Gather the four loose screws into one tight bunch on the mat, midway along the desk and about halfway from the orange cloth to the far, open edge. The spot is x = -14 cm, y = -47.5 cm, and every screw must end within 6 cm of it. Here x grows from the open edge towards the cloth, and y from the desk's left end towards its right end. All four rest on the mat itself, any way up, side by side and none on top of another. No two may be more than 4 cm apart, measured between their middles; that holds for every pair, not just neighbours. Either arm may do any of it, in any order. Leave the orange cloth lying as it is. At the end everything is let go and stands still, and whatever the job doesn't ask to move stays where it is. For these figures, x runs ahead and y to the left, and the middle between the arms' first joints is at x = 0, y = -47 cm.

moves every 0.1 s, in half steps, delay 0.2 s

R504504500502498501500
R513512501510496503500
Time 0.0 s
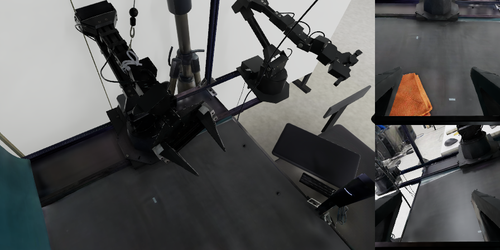C553 R514606306559502419425540446067 L550610228451520585586498550066

R528524500518492509500
R545534506526486511500
R561542511536482515500
R571552522541480520500
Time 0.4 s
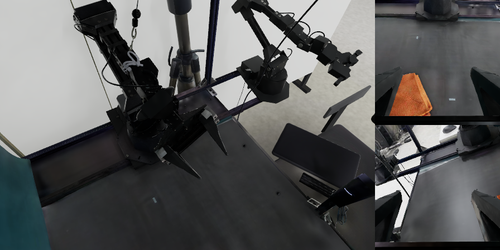C553 R517611306561511421425542448067 L550610228451520585586498550066

R576562532546478525500
R576570544550476530500
R575574557551478535500
R568576569552478541500
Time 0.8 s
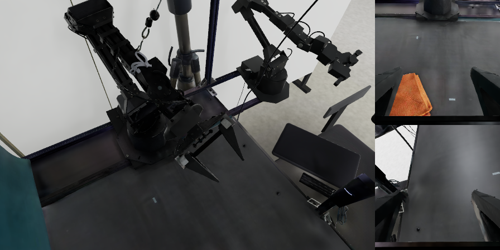C553 R528624311566540436425545452067 L550610228451520585586498550066

R559574580549476546500
R548572587547478550500
R536564594543482552500
R524558596538482553500
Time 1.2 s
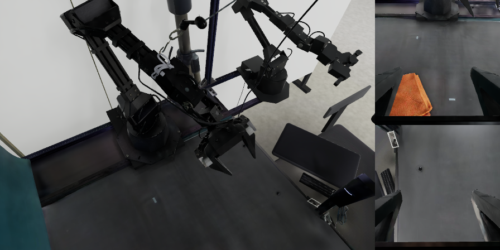C553 R539640323556575464419539456067 L550610228451520585586498550066

R514546593532484552500
R505536585526486551500
R499528579520488547500
R496518568515488542500
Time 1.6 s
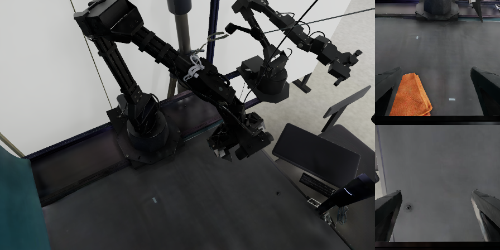C553 R542653340529595489413521456067 L550610228451520585586498550066

R495510555511490532500
R497502540507492523500
R499496525503496514500
R502490513
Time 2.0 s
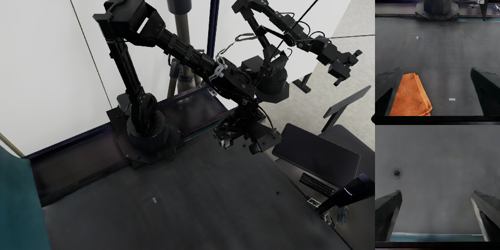C553 R540659351503600500413503452067 L550610228451520585586498550066

R504488505
R506486501
R507486500
R506486501
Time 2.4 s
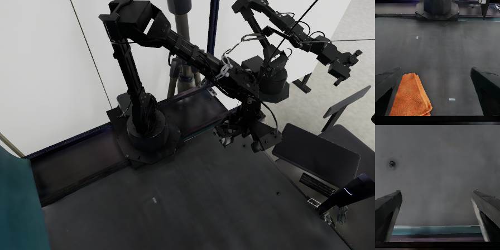C553 R539659354498600501413499451067 L550610228451520585586498550066

R507486500
R506488501
R504490500
R503492499
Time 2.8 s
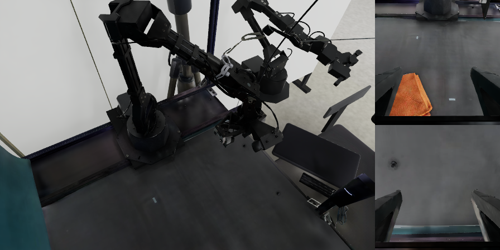C553 R540659354498600501413499451067 L550610228451520585586498550066

R500496500
hold
hold
hold
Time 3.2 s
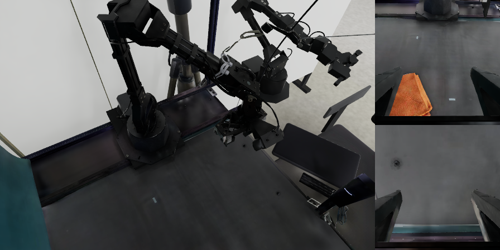C553 R540658354499600501413500451067 L550610228451520585586498550066

hold
R522514513500500500461
R544528524500500500461
R552542529500498500474
R547546526499498502492
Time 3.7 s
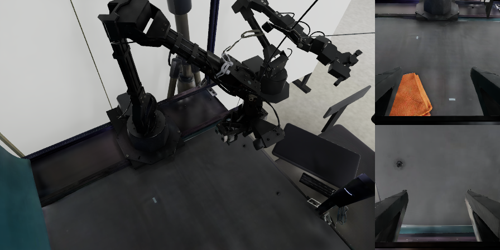C553 R542658355500600501413500451045 L550610228451520585586498550066

R537540520
R526538511
R517536506
R514532504
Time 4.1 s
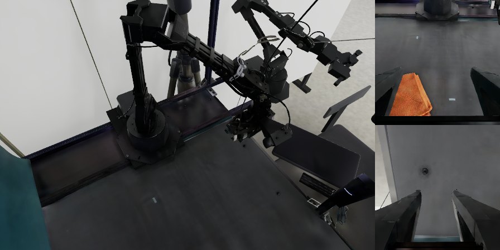C553 R549665359499600500413500450028 L550610228451520585586498550066

R509528505
R509524505
R507522504
R506520501
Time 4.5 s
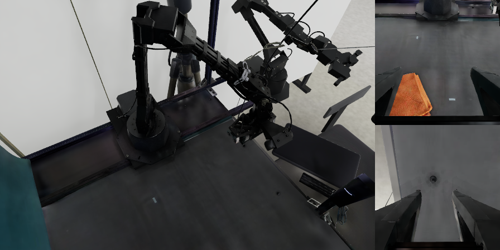C553 R552669360499600500413500450028 L550610228451520585586498550066

R503516502
R503514499
R501514498
R500512500
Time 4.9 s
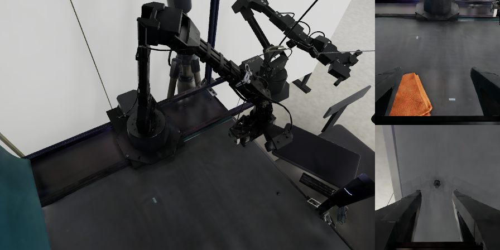C553 R553672361500600500413500450028 L550610228451520585586498550066

R498510499
R497508501
R497508501
R497508501
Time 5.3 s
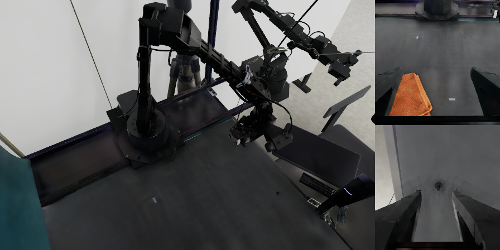C553 R553672361500600500413500450028 L550610228451520585586498550066

R497508498
R498506499
R497504501
hold
hold
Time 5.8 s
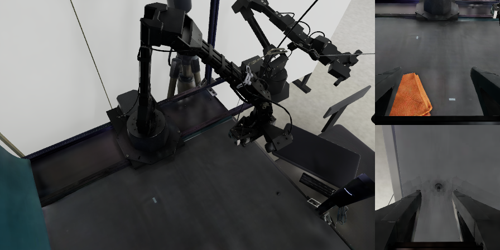C553 R553673361499600500413500450028 L550610228451520585586498550066

hold
R497512498
R496520500
R493524500
R493518500
R496516500
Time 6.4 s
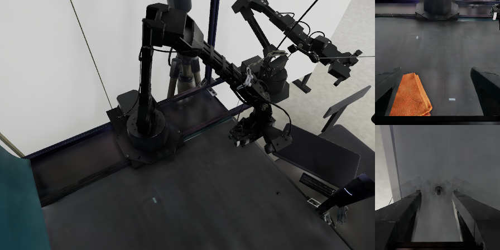C553 R553675361500600500413500450028 L550610228451520585586498550066

R496516500
R496516500
R496514500
R496514500
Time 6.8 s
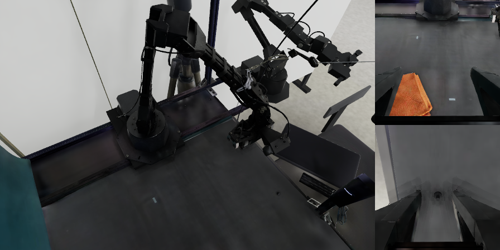C553 R553678361500600500413500450028 L550610228451520585586498550066

R496512500
R495510501
R493510500
R494510499
R496510500
R496510500
R493510500
R493510500
R496510500
R495510501
R496510500
R494510499
R493510500
R493510500
R496510500
R496504500
R497498498
R496500500
R496500500
R497500498502500501494
R497500498502500501494
R497500498502500501488
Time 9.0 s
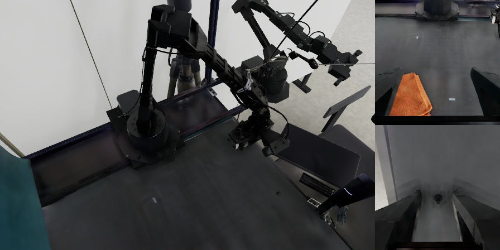C553 R553678361500600500413500450027 L550610228451520585586498550066

R497500498500500500488
R498500499500500500490
R497500498500500500492
R498500499500500500494
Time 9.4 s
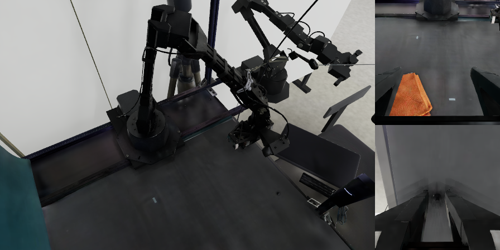C553 R553678361499600501413500450012 L550610228451520585586498550066

R498500499500500500495
R498500499500500500495
R500500500500500500495
R500500500500500500504
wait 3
R500484500
R500468500
R504454474
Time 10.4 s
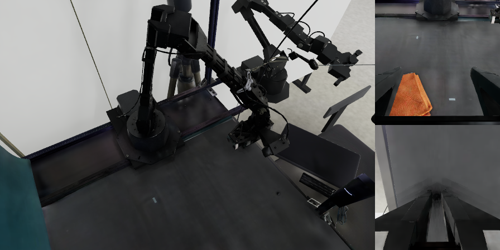C553 R552678361499600501413500450007 L550610228451520585586498550066

R511448451
R516454428
R519464418
R517474445
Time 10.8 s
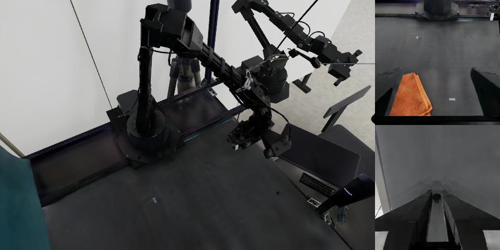C553 R551673356497600501414498450007 L550610228451520585586498550066

R517480445
R518484436
R517488449
R515492441
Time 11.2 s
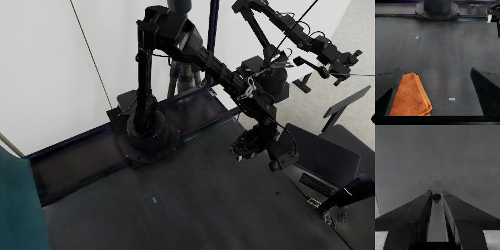C553 R552670345498600501414499450007 L550610228451520585586498550066

R516496435
R516494447
R513496440
R517496433
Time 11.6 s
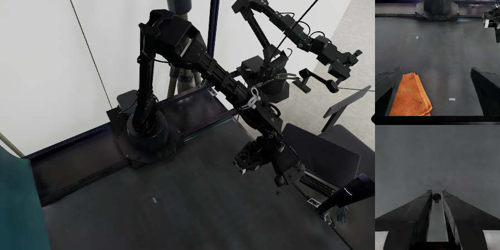C553 R552670334498600501413499450007 L550610228451520585586498550066

R517494449
R515494441
R517494433
R516494447
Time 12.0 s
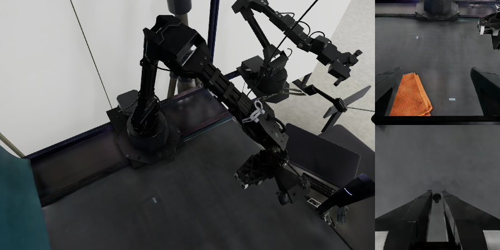C553 R553670325498600501413499451007 L550610228451520585586498550066

R514494438
R516494430
R516494447
R514494438
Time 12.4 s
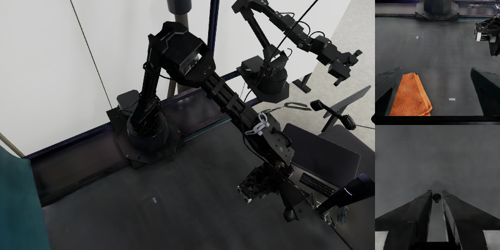C553 R554670315498600502413499450007 L550610228451520585586498550066

R517492429
R517492445
R512492437
R515492429
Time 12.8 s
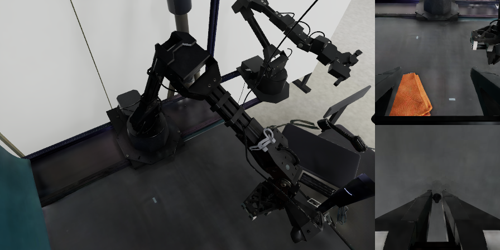C553 R554670305498600502413499450007 L550610228451520585586498550066

R517490445
R513490436
R515492432
R517490445
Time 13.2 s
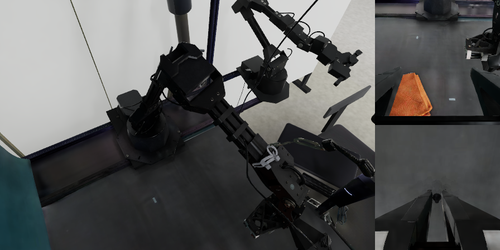C553 R555671295498600502413500451007 L550610228451520585586498550066

R511492446
R515492448
R514494450
R512492456
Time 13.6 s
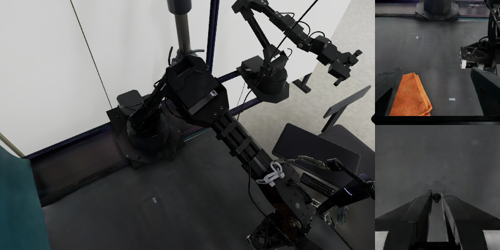C553 R555672286498600502413500450007 L550610228451520585586498550066

R513490471
R513494482
R513500489
R513504494
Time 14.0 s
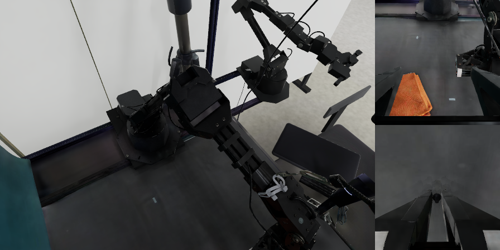C553 R555673280498600503413500451007 L550610228451520585586498550066

R513504494
R512506496
R509508496
R508506498
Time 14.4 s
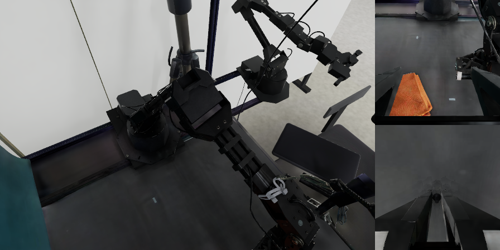C553 R556675280499600502413500451007 L550610228451520585586498550066

R508500498
R508496498
R508494498
R508494498
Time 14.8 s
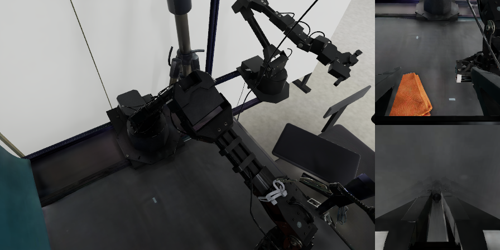C553 R556677279499600502413500451007 L550610228451520585586498550066

R507492500
R507492500
R507494497
R505494499
R505494499
R505494499
R504494500
R504494500
R504494500
R503496499
R501496498
R501496498
hold
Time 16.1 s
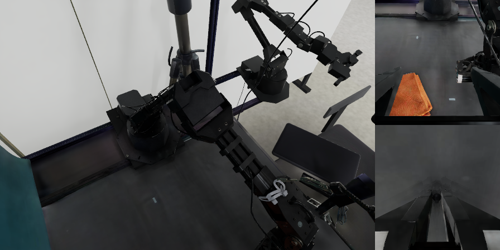C553 R557676279499600501413500450007 L550610228451520585586498550066

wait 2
R500504500
R499510502
R499516502
R498518503
R494518506
R493518508
R493516508
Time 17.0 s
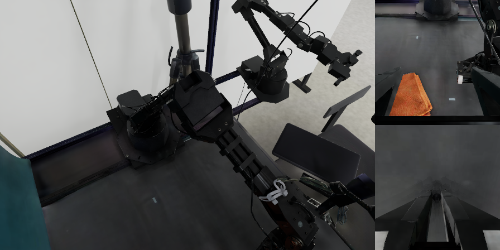C553 R558676278501600500413501450007 L550610228451520585586498550066

R493516508
R493516508
R494514506
R495512504502500501514
R498510503502500501510
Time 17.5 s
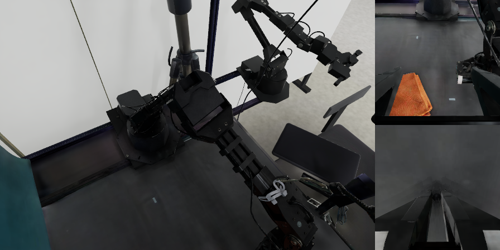C553 R557677279500600500413500450007 L550610228451520585586498550066

R499506502502500501506
R499504502
hold
hold
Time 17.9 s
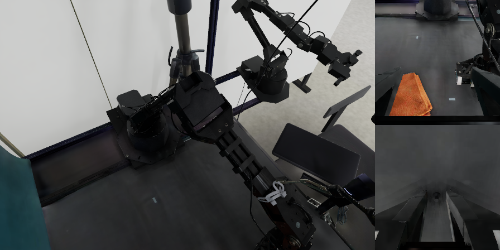C553 R557678279500600501413500450017 L550610228451520585586498550066

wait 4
R500482500
R500464500
R490452520496506500511
R485442536489510496511
R485446556486514492507
R487456567485514491500
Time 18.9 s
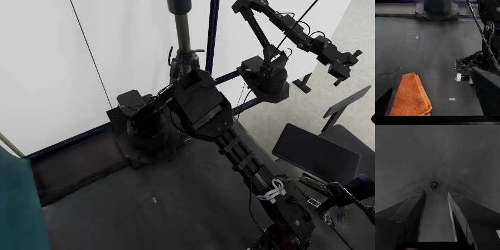C553 R555676282498600502412499452023 L550610228451520585586498550066

R496470572485514493500
R505476573485514493500
R519480572485514493500
R528482570485516493500
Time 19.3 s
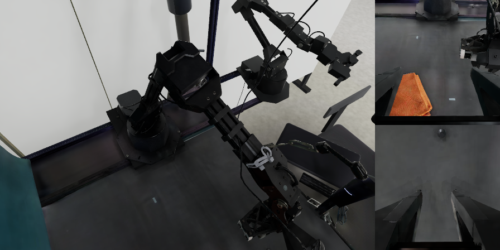C553 R552672294501600495408499461027 L550610228451520585586498550066

R539484563485514493500
R548486559485514493500
R552488553485514493500
R553488544487512494500
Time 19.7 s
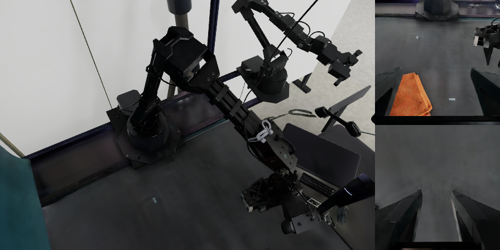C553 R557671307502599488404498471027 L550610228451520585586498550066

R541490529490508497500
R538492518490506497500
R534498513492508498500
R533498511493508496500
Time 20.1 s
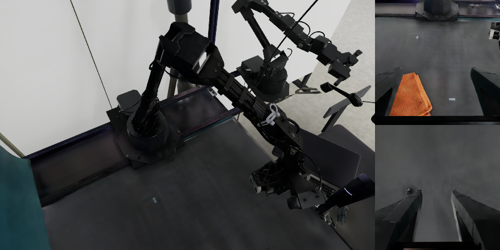C553 R565670315503598482403499478027 L550610228451520585586498550066

R530500511494506499500
R526498507494504499500
R520498502
R513500498
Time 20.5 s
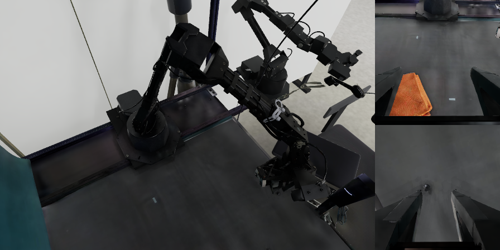C553 R569671318503598479402499482027 L550610228451520585586498550066

R508506495
R508512495
R506514494
R505510496
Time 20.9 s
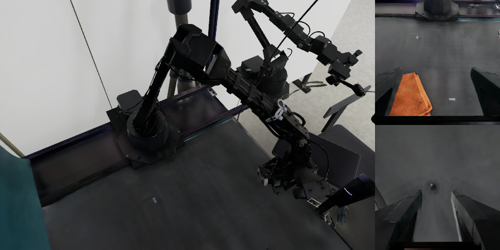C553 R571672318503598478402499482027 L550610228451520585586498550066

R504504498
hold
hold
hold
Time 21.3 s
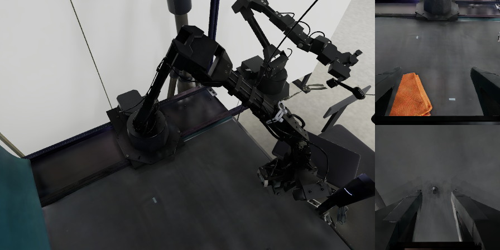C553 R571673318503597478402499482027 L550610228451520585586498550066

R501508498
R503516499
R503520499
R502520501
R498518499
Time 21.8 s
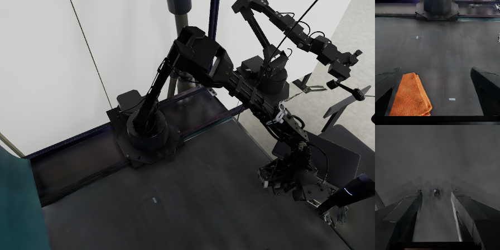C553 R572675318504597477402500483027 L550610228451520585586498550066

R497516501
R497516501
R497512501
R497508501
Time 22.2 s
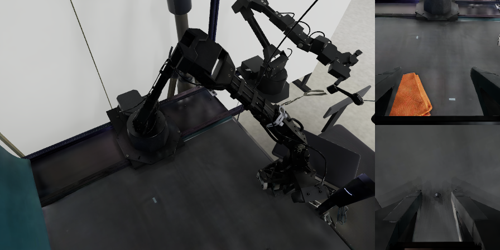C553 R572677318504597477402500482027 L550610228451520585586498550066

R497506501
R496506500
R496506500
R496506502
R495506501
R495506501
R496506500
R496506500
R496506500
R496506500
R496506500
R496506500
R496502500
R495498501
R496498500
R496500500
R496498500500502500494
R496498500500502500494
R496500500500500500488
